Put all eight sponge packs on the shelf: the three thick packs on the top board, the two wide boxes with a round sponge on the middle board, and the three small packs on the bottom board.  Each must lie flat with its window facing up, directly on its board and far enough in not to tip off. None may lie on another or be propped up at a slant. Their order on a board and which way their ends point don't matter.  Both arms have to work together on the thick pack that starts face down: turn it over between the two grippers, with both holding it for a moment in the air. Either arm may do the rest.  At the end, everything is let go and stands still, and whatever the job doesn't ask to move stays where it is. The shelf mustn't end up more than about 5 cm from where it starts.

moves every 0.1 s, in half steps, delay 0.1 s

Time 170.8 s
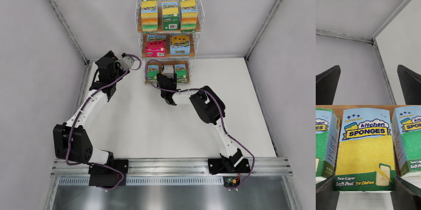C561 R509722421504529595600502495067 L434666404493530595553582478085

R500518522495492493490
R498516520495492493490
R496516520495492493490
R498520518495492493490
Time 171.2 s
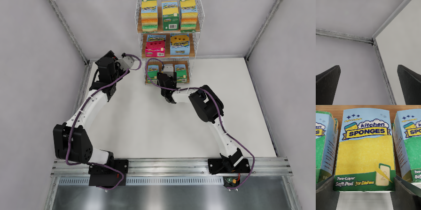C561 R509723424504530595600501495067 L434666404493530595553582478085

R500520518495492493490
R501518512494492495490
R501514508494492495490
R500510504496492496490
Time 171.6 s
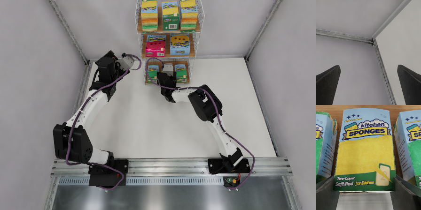C561 R509725426504530595600501496067 L434666404493530595553582478085

R498508504496494496490
R498506504496494496490
R498506504496494496490
R500508502496494496490
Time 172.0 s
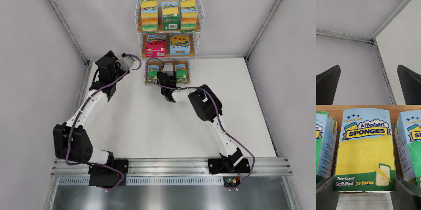C561 R509725426503531595600501497067 L434666404493530595553582478085

R502508500496496496490
R500506500
hold
hold
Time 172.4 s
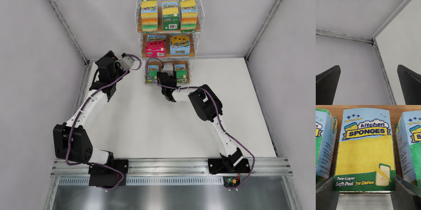C561 R509726426502532595600499498067 L434666404493530595553582478085

hold
hold
R500502498500500500514
R500502498500500500511
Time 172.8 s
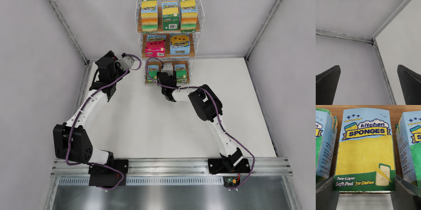C561 R509726426502532595600499498067 L434666404493530595553582478085

R502502500500500500511
hold
hold
hold
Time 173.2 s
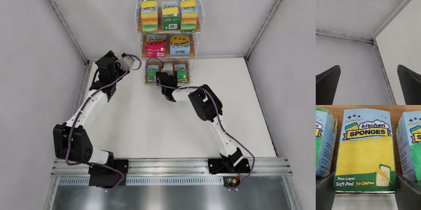C561 R509726426502532595600499499078 L434666404493530595553582478085

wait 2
R499492486
R499484474
R502476446
R502460426
R498446409
R493442413506502505500
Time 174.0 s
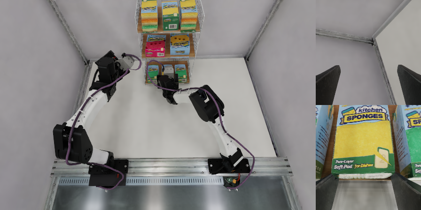C561 R510727417501535594600496500078 L434666404493530595553582478085

R496440427507506507500
R500442458509508509500
R505442468511510511500
R505448470511510511500
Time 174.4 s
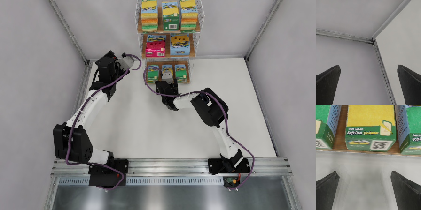C561 R509724409500536593600494502078 L434666404493530595553582478085

R506452464509508509500
R499448468511508511500
R499446474511508511500
R501448476511508511500
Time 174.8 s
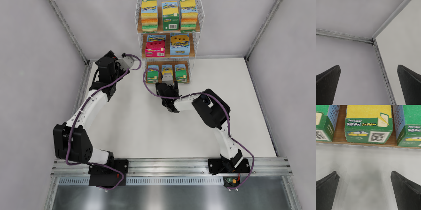C561 R509724404501536593600494502078 L434666404493530595553582478085

R504450478509508511500
R505454476509508511500
R502454478509508511500
R502458482509508509500
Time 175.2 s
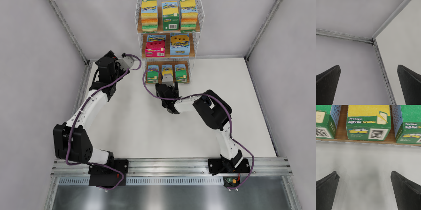C561 R509722402501535594600494501078 L434666404493530595553582478085

R503460488509506509500
R505462492509506509500
R505462492509506509500
R505460494509506509500
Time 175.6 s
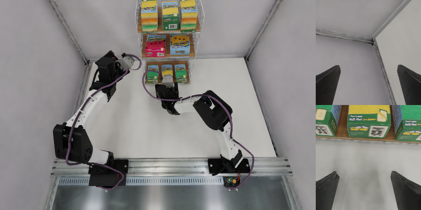C561 R509722401501535594600494501078 L434666404493530595553582478085

R504458496509506509500
R502462496507506509500
R498474498505504509500
R498492498
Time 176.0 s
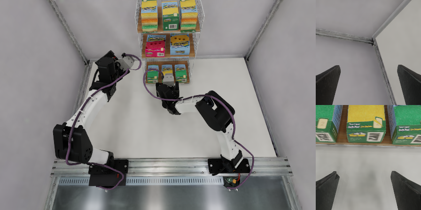C561 R509716401502531595600498499078 L434666404493530595553582478085

R500508496
R502512498
R502510498
R500508500
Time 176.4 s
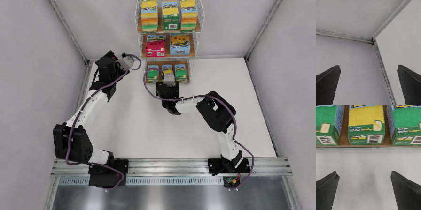C561 R509716400502531595600500498078 L434666404493530595553582478085

R500508500
R500508500
R500508500
R500508500
R500508500
R500508500
R500508500
R500508500
R500506500
R500506500
R500506500
R500504500
R500504500
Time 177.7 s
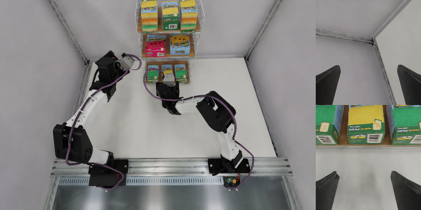C561 R510716400502532595600499498078 L434665404493530595553582478085

R500504500
hold
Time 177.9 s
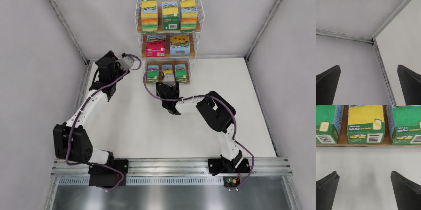C561 R510717400502532595600499498078 L434665404493530595553582478085

done
